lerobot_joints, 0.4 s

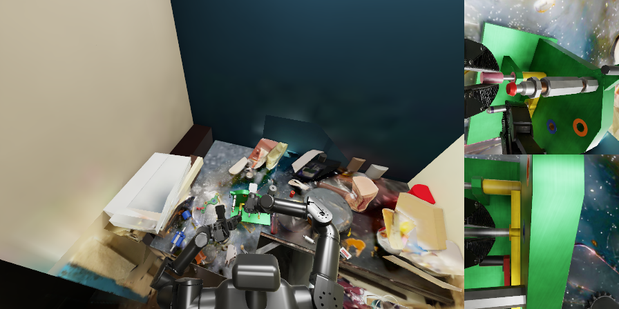R joints -98 -28 105 -96 -162 8 -73, 510 -44 68, 28 -3 -96, -17 -99 -1, 12. L joints -20 36 -29 -125 103 36 56, 465 33 73, 63 -47 -62, -14 -85 50, 16. Camera -75 76 1192, 70 -1 -71, -2 -100 0
{"right_j1.pos": -98.0, "right_j2.pos": -27.7, "right_j3.pos": 104.5, "right_j4.pos": -95.9, "right_j5.pos": -162.2, "right_j6.pos": 7.5, "right_j7.pos": -72.5, "right_grip.pos": 11, "left_j1.pos": -19.9, "left_j2.pos": 35.8, "left_j3.pos": -29.0, "left_j4.pos": -124.8, "left_j5.pos": 103.0, "left_j6.pos": 35.9, "left_j7.pos": 56.3, "left_grip.pos": 15}

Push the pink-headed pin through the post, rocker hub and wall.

{"right_j1.pos": -98.0, "right_j2.pos": -27.7, "right_j3.pos": 104.5, "right_j4.pos": -95.9, "right_j5.pos": -162.2, "right_j6.pos": 7.5, "right_j7.pos": -72.5, "right_grip.pos": 0, "left_j1.pos": -20.8, "left_j2.pos": 35.4, "left_j3.pos": -29.1, "left_j4.pos": -123.7, "left_j5.pos": 102.9, "left_j6.pos": 36.1, "left_j7.pos": 55.9, "left_grip.pos": 0}
